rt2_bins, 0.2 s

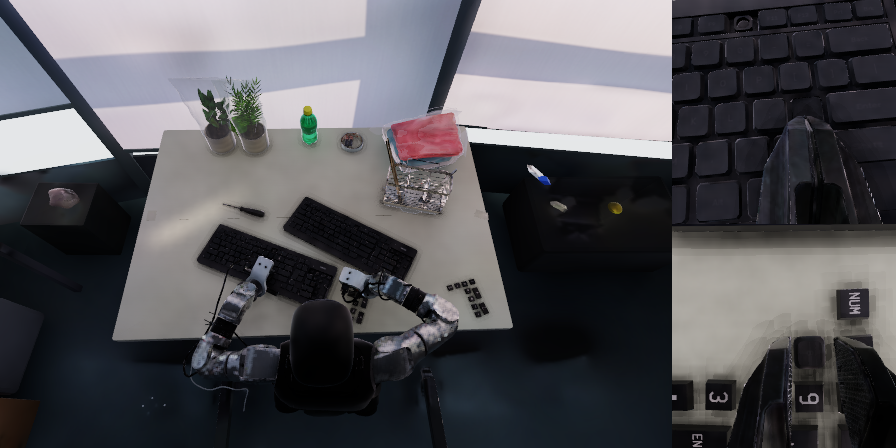R 239 -74 22, 17 49 -85, 94 -35 -1, 21. L 305 169 23, 68 -34 -65, -47 -88 -3, 0. Camera -108 -10 1129, 46 -2 -89, -2 -100 1

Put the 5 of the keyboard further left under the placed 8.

0 132 144 142 127 128 127 163 128 128 128 128 128 128 255
